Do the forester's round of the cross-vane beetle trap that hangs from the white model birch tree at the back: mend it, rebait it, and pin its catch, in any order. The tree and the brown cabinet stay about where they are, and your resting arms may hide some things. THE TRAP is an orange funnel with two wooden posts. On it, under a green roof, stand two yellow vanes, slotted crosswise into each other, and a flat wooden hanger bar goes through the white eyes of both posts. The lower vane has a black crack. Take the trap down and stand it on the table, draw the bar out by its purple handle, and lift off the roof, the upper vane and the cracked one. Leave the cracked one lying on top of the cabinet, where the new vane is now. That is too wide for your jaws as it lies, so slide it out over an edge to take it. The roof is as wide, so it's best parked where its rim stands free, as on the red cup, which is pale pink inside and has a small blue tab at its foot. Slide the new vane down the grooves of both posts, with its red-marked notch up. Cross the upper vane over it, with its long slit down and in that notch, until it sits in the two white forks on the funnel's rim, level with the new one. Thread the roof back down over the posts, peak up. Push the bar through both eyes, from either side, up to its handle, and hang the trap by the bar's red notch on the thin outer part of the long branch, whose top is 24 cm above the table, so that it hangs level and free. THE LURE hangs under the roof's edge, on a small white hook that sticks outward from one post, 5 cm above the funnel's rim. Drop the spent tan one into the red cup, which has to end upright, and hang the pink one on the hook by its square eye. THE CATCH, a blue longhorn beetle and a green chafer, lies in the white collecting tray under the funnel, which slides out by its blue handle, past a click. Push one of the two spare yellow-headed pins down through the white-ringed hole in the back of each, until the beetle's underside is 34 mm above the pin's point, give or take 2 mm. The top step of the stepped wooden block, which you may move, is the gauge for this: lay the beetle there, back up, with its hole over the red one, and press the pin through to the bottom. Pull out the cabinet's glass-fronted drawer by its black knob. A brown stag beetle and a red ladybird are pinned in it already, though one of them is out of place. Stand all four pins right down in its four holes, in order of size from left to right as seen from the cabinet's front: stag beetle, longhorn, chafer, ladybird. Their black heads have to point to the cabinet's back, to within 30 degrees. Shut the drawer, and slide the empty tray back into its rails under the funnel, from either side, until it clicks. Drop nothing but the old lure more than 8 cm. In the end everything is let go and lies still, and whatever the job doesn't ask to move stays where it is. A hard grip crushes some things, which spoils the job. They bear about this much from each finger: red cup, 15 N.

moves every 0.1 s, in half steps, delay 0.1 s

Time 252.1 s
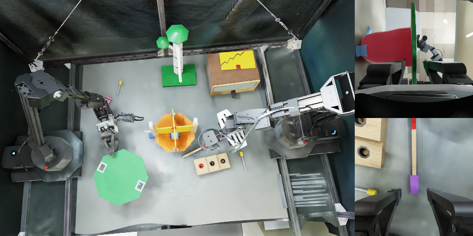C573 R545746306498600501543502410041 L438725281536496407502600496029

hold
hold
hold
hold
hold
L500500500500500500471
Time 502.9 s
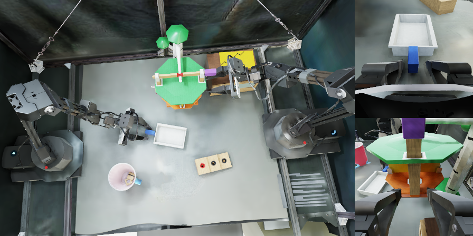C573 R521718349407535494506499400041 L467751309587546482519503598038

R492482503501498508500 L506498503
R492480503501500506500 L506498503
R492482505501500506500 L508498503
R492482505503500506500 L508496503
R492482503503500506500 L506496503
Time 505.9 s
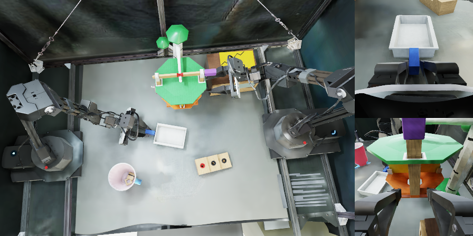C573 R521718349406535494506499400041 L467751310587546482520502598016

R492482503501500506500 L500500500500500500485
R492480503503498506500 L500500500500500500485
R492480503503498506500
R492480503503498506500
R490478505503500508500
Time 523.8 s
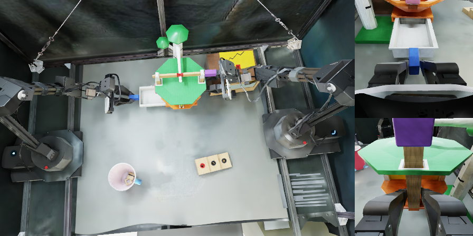C573 R513719348405530494506500400020 L452739345590544501497503600016

R500496502 L518498502
R498496502 L520496500
R498496502 L518498502502500500490
R500496502 L518498504
R500496502 L518496504
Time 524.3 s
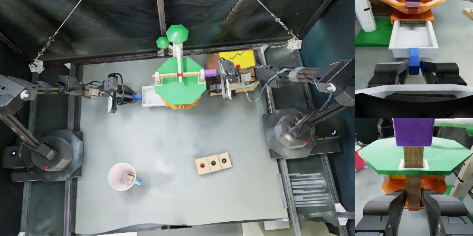C573 R513719348405530494506500400020 L455739345590544500498503600016

R498496502 L520496504
R498496502 L516498505
R500496502 L518496504
R498494502 L518496504
R498496502 L516496505
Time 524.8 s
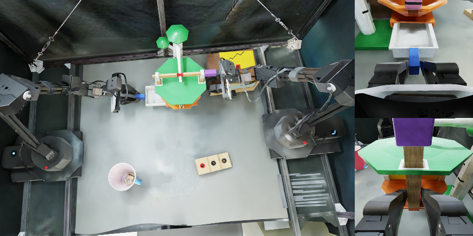C573 R513719348405530494506500400020 L458739345590544500498502600016

R498496502 L518498502
R500496502 L518496502
R500496502 L518496502
R498496502 L518496502
R498496502 L520498504
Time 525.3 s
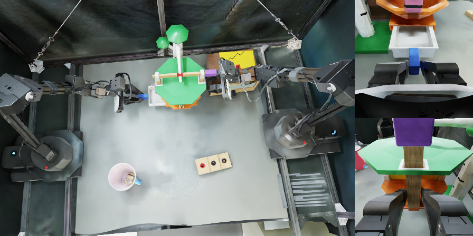C573 R513719348405530494506500400020 L461739346590544500498502600016

R498496502 L518496504
R498496502 L518496504
R498496502 L518496504
R500496502 L518496502
R498496502 L518496502
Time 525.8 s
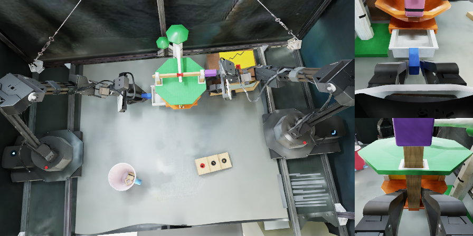C573 R513719348405530494506500400020 L465739346590544501498502600016

R498496502 L520496500
R498496502 L518496502
R498496502 L518496502
R498496502 L520496502
R498496502 L520496500
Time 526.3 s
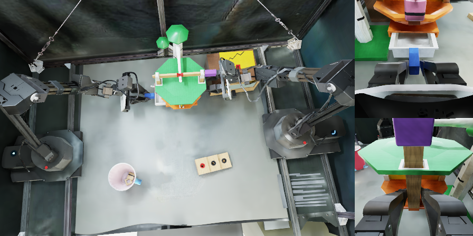C573 R513719348405530494506500400020 L468739346590544501498502600016

R500496502 L520496500
L520494502
R498496502 L520496500
R498496502 L520496500
L520496502
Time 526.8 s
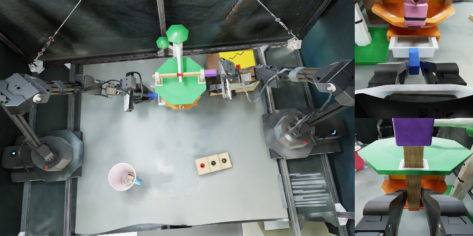C573 R513719348405530494506500400020 L471739346590544501498502600016

L518496500
R498496502 L520496500
R498496502 L522496500
L520496500
L520496500
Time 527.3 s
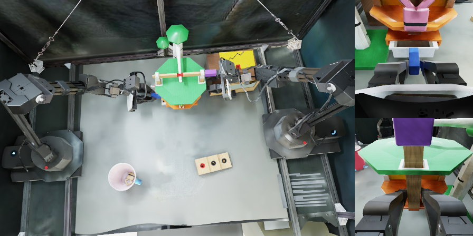C573 R513719348405530494506501400020 L474739346590544501498502600016

L520494500
R498496502 L518496500
L520496500
R498496502 L522496500
L520494500
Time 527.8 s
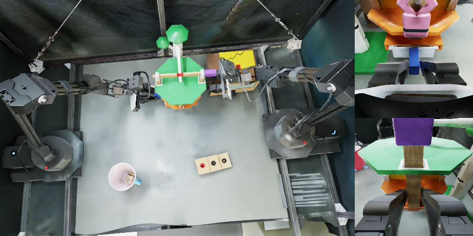C573 R513719348405530494506501400020 L478739347590544501498502600016

L520496498
L520496500
L520494500
L500500500
L500500500
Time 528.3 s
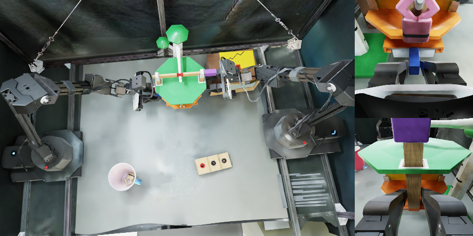C573 R513719349405530495506501400020 L480739347590544501498502600016

hold
hold
hold
R498500498498498500524 L500498502500500502529
R498498498498498500524 L500498502500498502529
R498500498500498500520 L500498502500498500523
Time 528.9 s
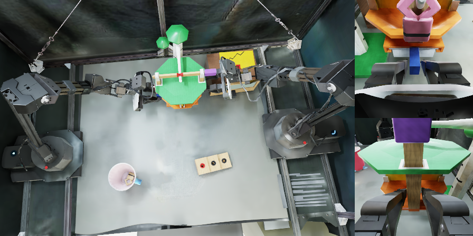C573 R513718349405529494506500400039 L479740347589545501498503600038

L502494500502500498505
L504494500
L502496500
L502496498
hold
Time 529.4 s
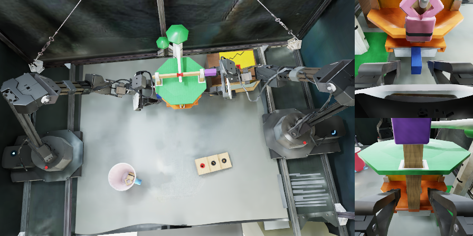C573 R513719349405529494506500400043 L480740347590544501497503600043

L502496498
L502496498
L502496498
L502496498
L500496500
L502496498
L502496498
R516494499 L486486497
R532490501 L468480499
R545484504 L455470496
R550484502 L450464500
R551482484 L448456484
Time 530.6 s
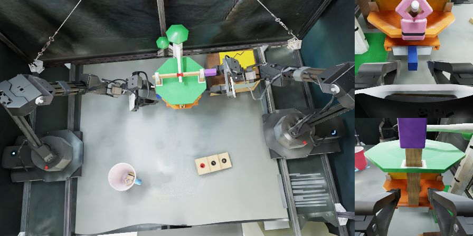C573 R517717349405529493508501400043 L475737346590544500499502600043

R548478470 L449450470
R534486471 L466462477
R529488467 L472470480
R527488464 L472476482
R525486464 L475474484
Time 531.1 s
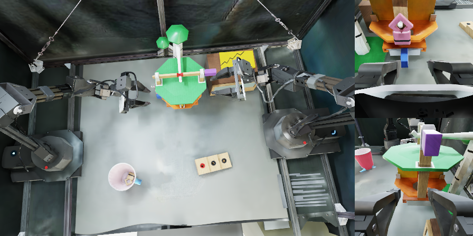C573 R525712344405529493508501400043 L468728341590543500499502600043

R521492470 L477482490
R518496474 L484492495
R516498479 L488500501
R512500481 L492502505
R513500483 L492502505
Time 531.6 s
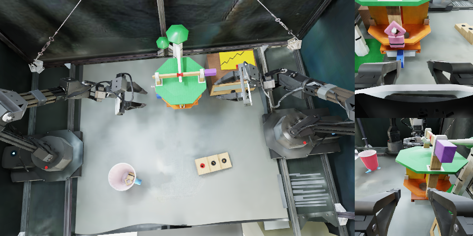C573 R528708338404529493507502400043 L466725338590543500500501600043

R511502483 L492502505
R511502483 L492502505
R511502483 L493500507
R509504485 L493502507
R505508492 L494502505
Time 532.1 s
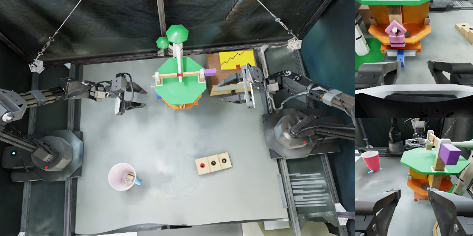C573 R530706335404529494507502400043 L466725339590544500499502600043

R503510494 L496500502
R502510496 L496500502
R502510496 L496502502
R502510496 L496502502
R502510496 L496500502
R502510496 L496502500
R502508496 L496502502
R504510496 L496502502
R504508498 L496502502
R504508498 L496502502
R502508496 L496502502
R502508496
R502510498
R502508498
R502508498
R504508498
R502508498
R502506498
R502508498
R502508498
R502508498
R502508498
R504508498
R504508498
R502508498
R502508496
R502508498
R504510498
R502508498
R502508498
R502508498
R504510498
R504508498
R502506500
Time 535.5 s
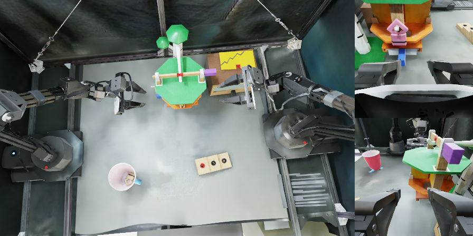C573 R530707335405529494507502400043 L465725339590544501498502600043

done
